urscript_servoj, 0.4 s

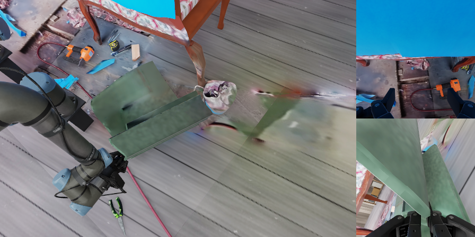R joints -195 -131 -117 -67 153 -77, -2 -731 206, 95 5 -32, -25 -49 -83, 12. L joints -46 -53 -111 -87 72 42, 367 357 648, 47 -1 -89, -2 -100 0, 88. Camera -56 -1095 1188, 31 24 -92, 56 -83 -3
servoj([-3.3985, -2.2876, -2.0444, -1.1741, 2.6770, -1.3413]) # right
rq_move(220) # right
servoj([-0.8025, -0.9211, -1.9342, -1.5101, 1.2597, 0.7255]) # left
rq_move(0) # left

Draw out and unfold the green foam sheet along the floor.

servoj([-3.4700, -2.3921, -1.7573, -1.3974, 2.6785, -1.3562]) # right
rq_move(255) # right
